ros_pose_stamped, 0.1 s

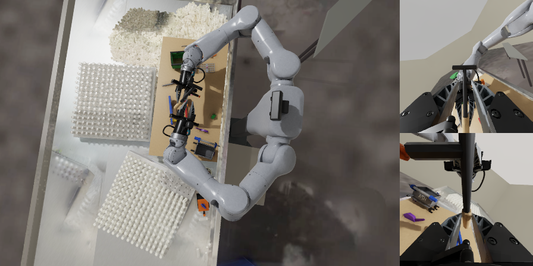R 457 -34 245, 16 99 1, 85 -14 50, 18. L 403 -14 339, -15 -99 -6, -84 16 -52, 26. Camera 334 175 1167, 1 -7 -100, -99 -10 0
right_pose: {position: {x: 0.4572, y: -0.0337, z: 0.2449}, orientation: {x: -0.400, y: -0.580, z: -0.642, w: 0.301}}
right_gripper: {position: 0.0177}
left_pose: {position: {x: 0.4032, y: -0.0139, z: 0.3390}, orientation: {x: 0.310, y: -0.660, z: 0.570, w: 0.379}}
left_gripper: {position: 0.0261}

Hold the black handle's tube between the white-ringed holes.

right_pose: {position: {x: 0.4573, y: -0.0336, z: 0.2447}, orientation: {x: -0.401, y: -0.580, z: -0.642, w: 0.301}}
right_gripper: {position: 0.0000}
left_pose: {position: {x: 0.4040, y: -0.0240, z: 0.3392}, orientation: {x: 0.297, y: -0.640, z: 0.580, w: 0.407}}
left_gripper: {position: 0.0272}
